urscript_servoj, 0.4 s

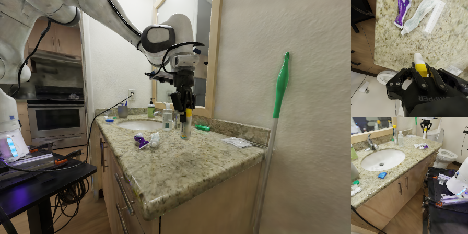R joints -60 29 -7 -95 -2 129 37, 268 -651 124, -4 -13 -99, 97 -23 -1, 37. Camera -183 -800 200, 91 38 -15, 39 -92 3
servoj([-1.0441, 0.5003, -0.1309, -1.6530, -0.0392, 2.2530, 0.6403])
rq_move(148)

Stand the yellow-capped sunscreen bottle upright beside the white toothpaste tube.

servoj([-0.9905, 0.4763, -0.1269, -1.6937, -0.0528, 2.2700, 0.7043])
rq_move(254)
